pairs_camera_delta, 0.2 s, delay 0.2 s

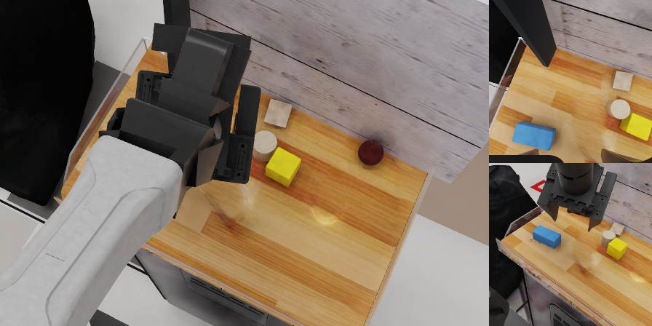R -57 -5 756, 0 -17 99, 99 13 2, 74. Camera 791, 0 -35 -94

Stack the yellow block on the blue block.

position x=+63 y=-5 z=-14 rotation rx=+13.1 ry=-6.3 rz=-21.2 grip=+1
